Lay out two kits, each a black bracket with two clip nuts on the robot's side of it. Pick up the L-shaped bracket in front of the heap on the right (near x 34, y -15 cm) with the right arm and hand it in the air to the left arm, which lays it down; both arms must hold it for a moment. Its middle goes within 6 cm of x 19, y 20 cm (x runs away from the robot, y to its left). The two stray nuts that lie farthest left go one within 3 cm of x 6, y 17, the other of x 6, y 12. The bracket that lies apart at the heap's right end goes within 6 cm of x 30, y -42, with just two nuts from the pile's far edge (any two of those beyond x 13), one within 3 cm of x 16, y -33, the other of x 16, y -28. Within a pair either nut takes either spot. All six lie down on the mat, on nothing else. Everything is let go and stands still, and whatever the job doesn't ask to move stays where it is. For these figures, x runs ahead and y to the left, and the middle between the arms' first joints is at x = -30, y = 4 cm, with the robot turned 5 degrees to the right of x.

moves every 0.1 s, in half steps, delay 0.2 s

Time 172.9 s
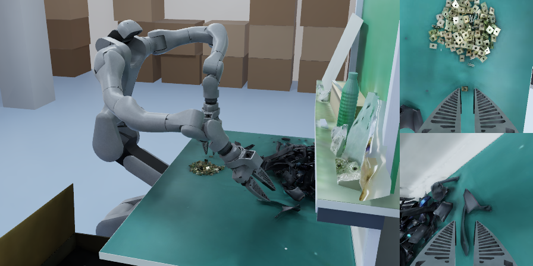C520 R566689600566574509453551428042e442626631 L514701723500600499402500520028e519560781

L503510501
L503514501e496492482
L503512501e493488481
L504500494
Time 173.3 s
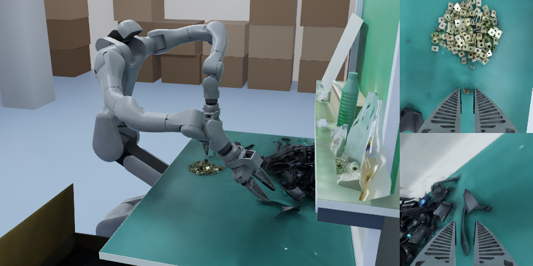C520 R566689600566574509453551428042e442626631 L514702723500600499402501520028e519558779

L504500499
L503504501
L503504501
L501504502e496492489
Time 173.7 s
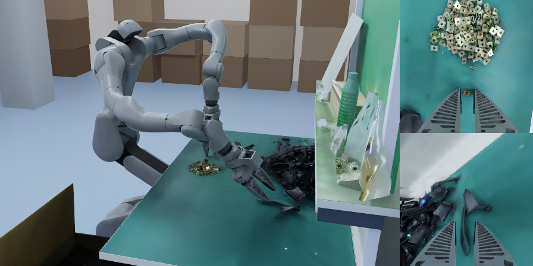C520 R566689600566574509453551428042e442626631 L514703722501600499402501520028e518557777

L501506504e496492489
hold
L500500500
hold
hold
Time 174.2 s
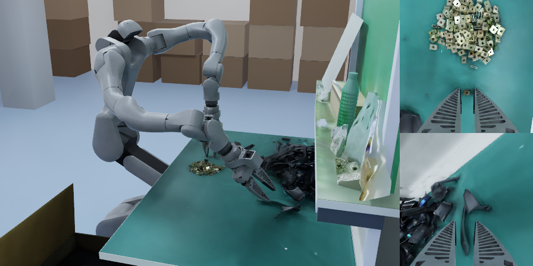C520 R566689600566574509453551428042e442626631 L514703723501600499402501520028e517556776

hold
hold
hold
L500502500
L503502501
L503502501
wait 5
L501502502501500502480
L501502502501500502480
L502502499502500499492
L500502500502500499495
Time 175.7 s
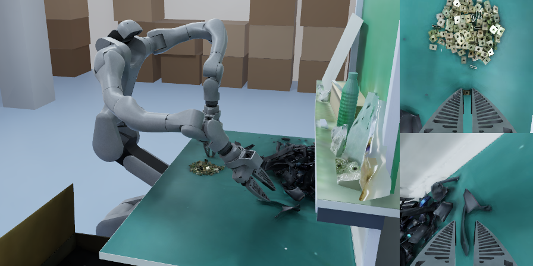C520 R566689600566574509453551428042e442626631 L514703723500600499402500520013e517556776

L498502501500500500495
L498500501500500500495
L498500501500500500504
hold
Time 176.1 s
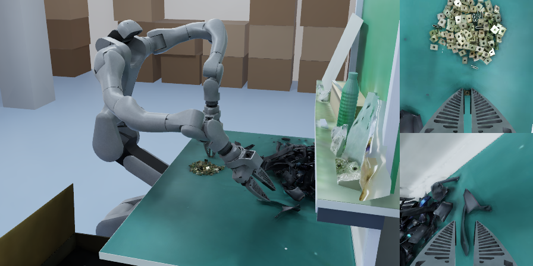C520 R566689600566574509453551428042e442626631 L515703723501600499402501520013e517556775

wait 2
L499486503
L500472504
L504454522
L506446540
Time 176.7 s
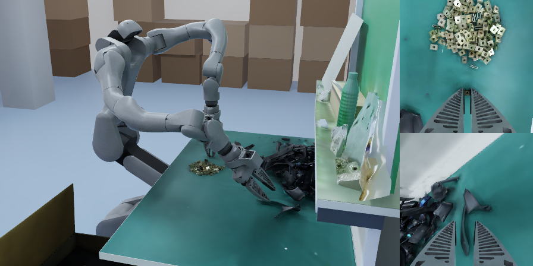C520 R566689600566574509453551428042e442626631 L514702723501600499402501520013e517554778

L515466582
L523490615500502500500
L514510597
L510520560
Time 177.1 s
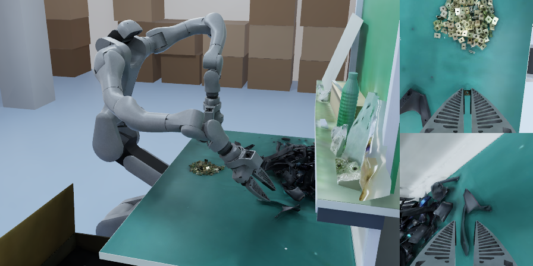C520 R566689600566574509453551428042e442626631 L517696739501600500402501522013e516550789

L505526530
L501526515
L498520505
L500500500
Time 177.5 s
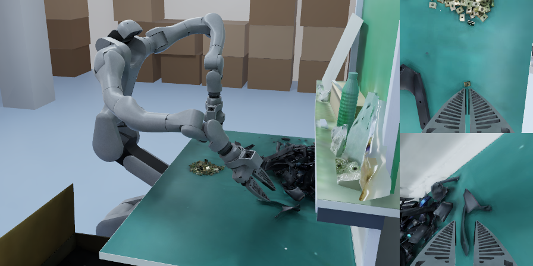C520 R566689600566574509453551428042e442626631 L518701747501600499402501521005e516551799

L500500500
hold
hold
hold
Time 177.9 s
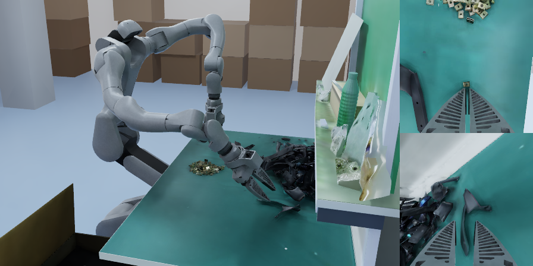C520 R566689600566574509453551428042e442626631 L518702747501600499402501521005e517552799

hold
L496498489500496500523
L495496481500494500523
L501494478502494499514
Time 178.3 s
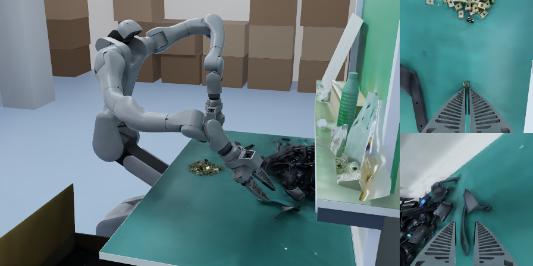C520 R566689600566574509453551428042e442626631 L517702746500600499402500520015e517552798

L501496485
L503498490502498499500
L501504497
L502508499
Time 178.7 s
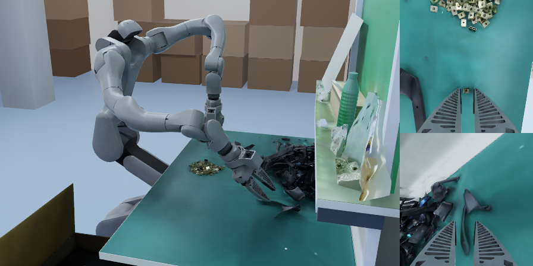C520 R566689600566574509453551428042e442626631 L517701743500600499401500517027e517553796

L500510500
L502508499
L501506497
L503504497
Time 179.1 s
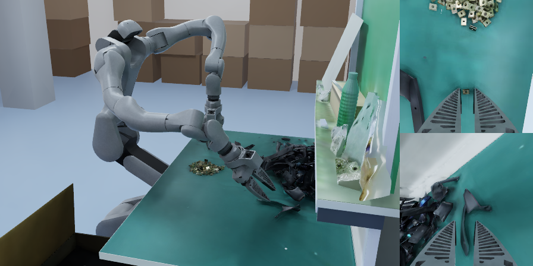C520 R566689600566574509453551428042e442626631 L517702743500600500401500516027e518554795

L504504499
L504502499
L502502499
hold
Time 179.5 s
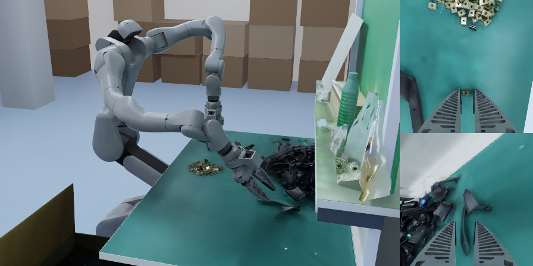C520 R566689600566574509453551428042e442626631 L517703743500600500401500517027e518554794

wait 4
L502500499500500500481
L500500500500500500481
L498500501500500500491
L498500501500500500495
L498500501498500501495
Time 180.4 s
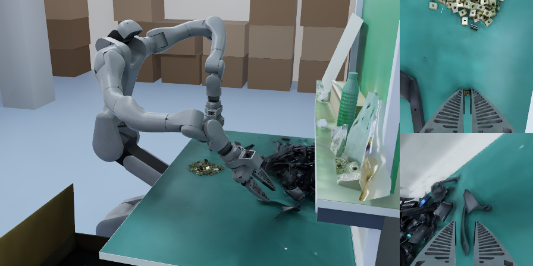C520 R566689600566574509453551428042e442626631 L518703743501600500401501517014e518554794

L498500501498500501495
hold
hold
hold
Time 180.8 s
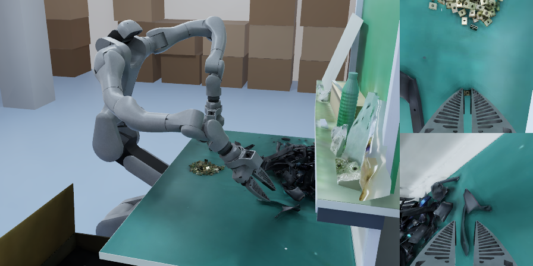C520 R566689600566574509453551428042e442626631 L517703743501600499401501517014e518554795

hold
L501488502
L500474506
L505478513502502499490
L506488521502504499490
L508496521502504499504
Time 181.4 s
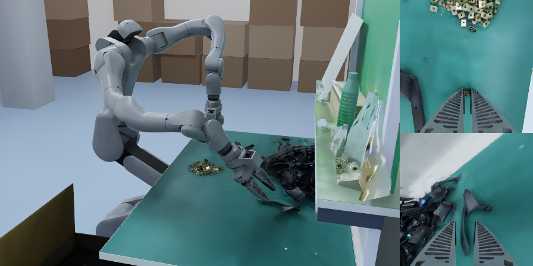C520 R566689600566574509453551428042e442626631 L517701744500600499401500517013e517553797

L505500513
L505504509
L503508508
L500508506500502500500
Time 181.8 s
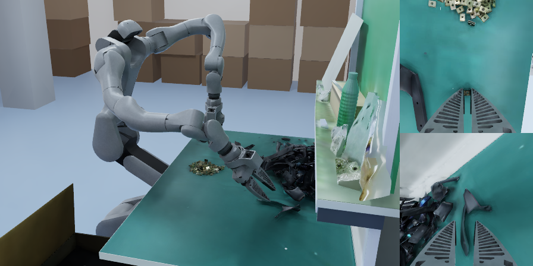C520 R566689600566574509453551428042e442626631 L518701747500600500402501519013e517552798

L499508503
L498506501
L500504500
hold
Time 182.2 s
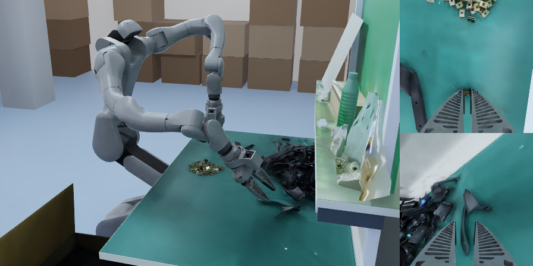C520 R566689600566574509453551428042e442626631 L518702747500600500402500520013e517553798

hold
hold
L503494501500500500514
L502490499500500500512
L502476499500500500508
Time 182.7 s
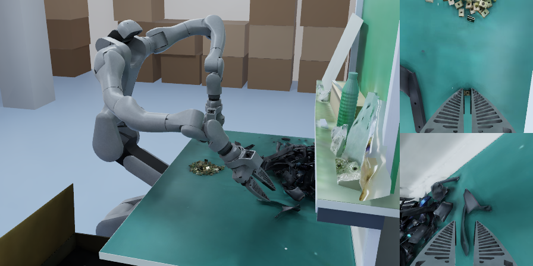C520 R566689600566574509453551428042e442626631 L518703747500600500402500520016e517553799

L501466497
L502460476
L500458453
L498466420499502498500
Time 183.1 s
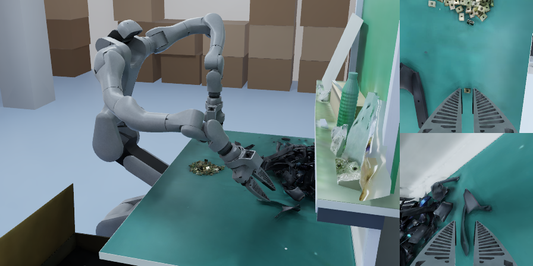C520 R566689600566574509453551428042e442626631 L517697745499600499402500520023e516550796

L497476394
L491492382501504497500
L489500378502506499500
L489510400
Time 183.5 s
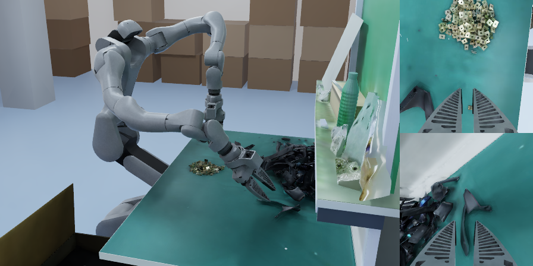C520 R566689600566574509453551428042e442626631 L517692725501600498402501520023e515549783

L489514423
L488514451
L489510466
L493506486e489498476
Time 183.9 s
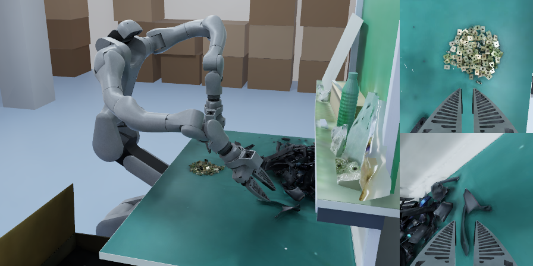C520 R566689600566574509453551428042e442626631 L516694708501600498402501522023e513551767

L494500496e491492488
L499496498
L499496496
L497496499
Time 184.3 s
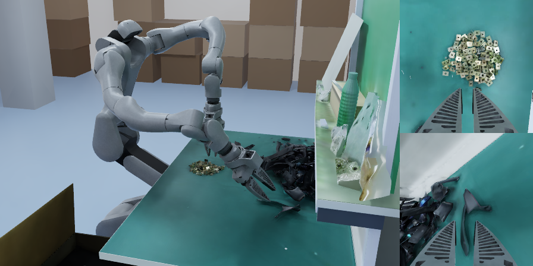C520 R566689600566574509453551428042e442626631 L515695707501600499403501522023e512552763

L497496499
hold
hold
hold
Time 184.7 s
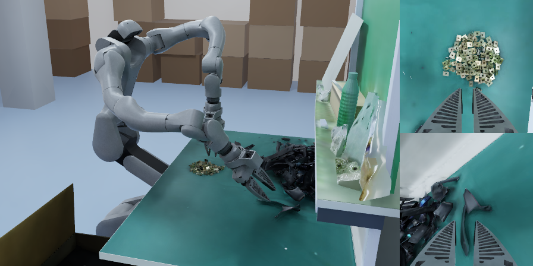C520 R566689600566574509453551428042e442626631 L515695707500600499402501522023e512552763

L499520498500502500494
L500540500500502500494
L499536503
L501524502
L504518500
L501514502
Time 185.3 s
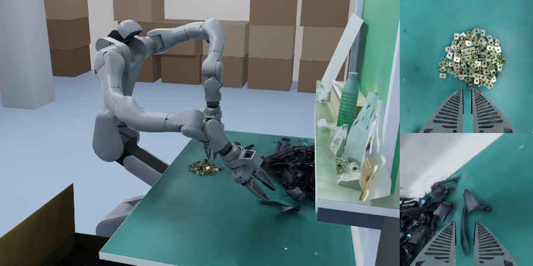C520 R566689600566574509453551428042e442626631 L515700706500600499403500523017e513555762

L494510502
L491508503
L489506504
L489502504
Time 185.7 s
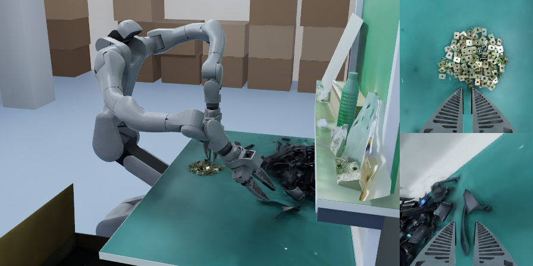C520 R566689600566574509453551428042e442626631 L514702706501600499403501523017e513556762

L491500503e494490496
L492496501e494488496
L494494502
L500496500
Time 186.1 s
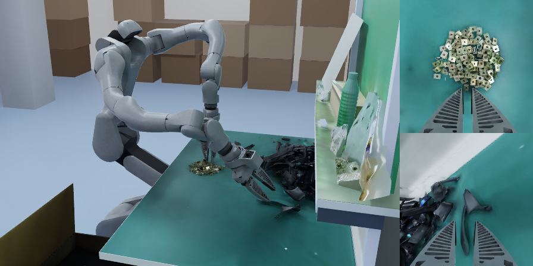C520 R566689600566574509453551428042e442626631 L512702707500600499403500523017e512555761

L508496497
L511502496
L512506498
L506508500
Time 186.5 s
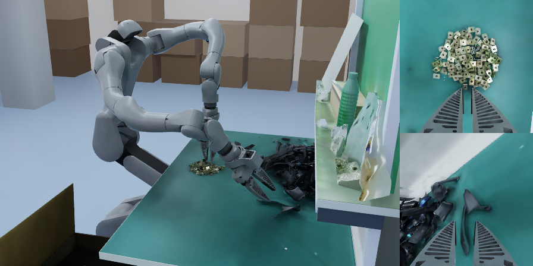C520 R566689600566574509453551428042e442626631 L512701707500600499403500523017e512555761

L503510501
L503512501
L503510501
L503508501
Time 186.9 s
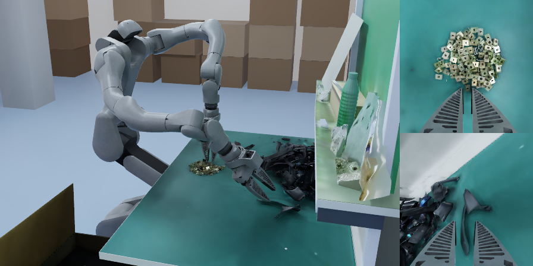C520 R566689600566574509453551428042e442626631 L513702706500600499403500523017e512555761

L503506503
L501506504
L501504502
L501504502
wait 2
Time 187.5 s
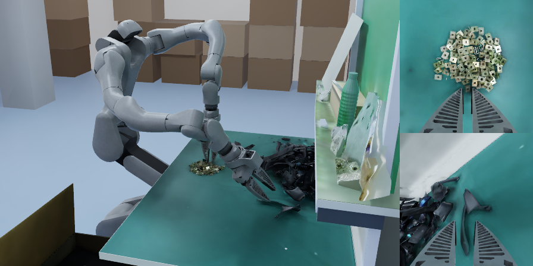C520 R566689600566574509453551428042e442626631 L513703707500600499403500523017e512556761

hold
hold
L502500499500500500489
L502500499500500500489
hold
